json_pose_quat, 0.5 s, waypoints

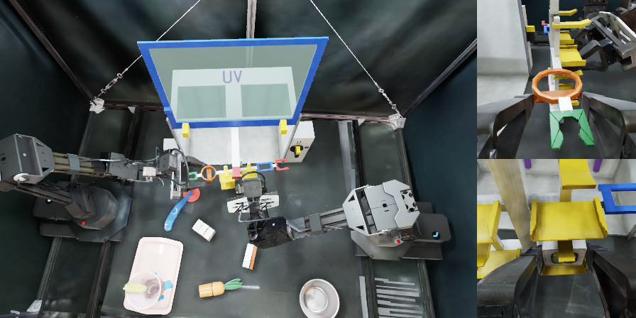R 107 -26 125, 89 14 -43, 18 -98 5, 37. L 108 106 152, 10 -97 -24, -99 -10 0, 46. Camera -192 -4 1000, 39 2 -92, 6 -100 1
{"right": {"position": [0.107, -0.026, 0.125], "rotation": [0.027, -0.842, -0.089, -0.531], "gripper": 0.037}, "left": {"position": [0.108, 0.106, 0.152], "rotation": [0.413, 0.582, -0.529, 0.459], "gripper": 0.046}}

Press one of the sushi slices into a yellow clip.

{"right": {"position": [0.107, -0.026, 0.124], "rotation": [0.028, -0.841, -0.090, -0.532], "gripper": 0.052}, "left": {"position": [0.107, 0.106, 0.155], "rotation": [0.411, 0.583, -0.526, 0.463], "gripper": 0.062}}
